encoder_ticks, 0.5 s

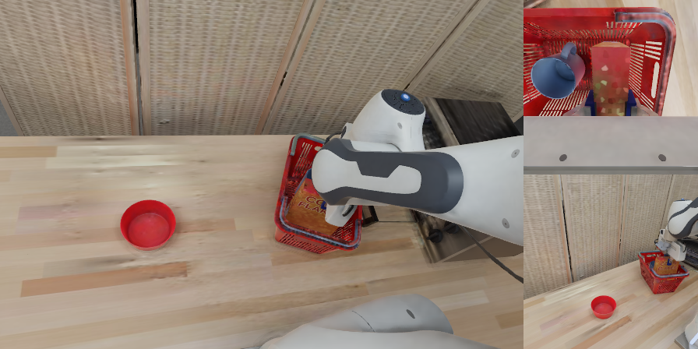R joints 9 -23 -35 -165 -22 143 -26, 316 -120 181, -1 0 -100, -92 39 1, 29. Camera -16 245 806, 51 -29 -81, -17 -96 24
2153,1786,1652,167,1794,3678,1750,29

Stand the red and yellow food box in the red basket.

2171,1843,1630,159,1806,3745,1740,26
